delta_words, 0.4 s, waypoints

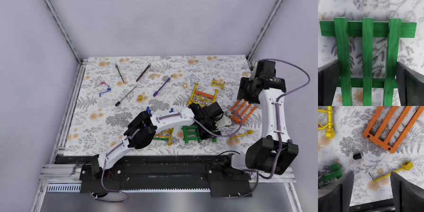R 388 741 469, 12 87 48, 97 0 -25, 49. L 227 910 379, 48 88 5, 9 1 -100, 72. Camera 949, -2 86 51, 100 2 0

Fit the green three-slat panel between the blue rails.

R left 4 ccw 1 open 1 L left 44 up 74 away 60 tipaway 4 ccw 24 tipright 8 close 41
